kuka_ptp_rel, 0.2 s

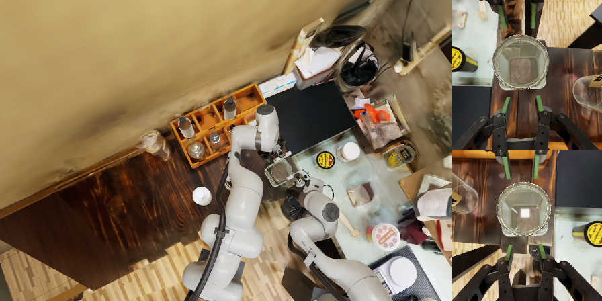R joints 31 5 6 -128 11 157 -18, 502 90 131, 28 33 -90, 75 -67 0, 45. L joints -3 27 2 -85 -20 94 138, 608 210 127, -30 -33 -90, -74 67 1, 44. Camera 282 342 1552, 20 6 -98, 31 -95 0

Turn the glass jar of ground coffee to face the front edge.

R: PTP_REL {A1 0.40, A2 2.79, A3 0.04, A4 -0.63, A5 -0.58, A6 3.55, A7 1.50}
R: GRIP(44.5)
L: PTP_REL {A1 -0.02, A2 1.47, A3 -0.47, A4 -1.26, A5 0.29, A6 2.22, A7 1.31}
L: GRIP(43.6)
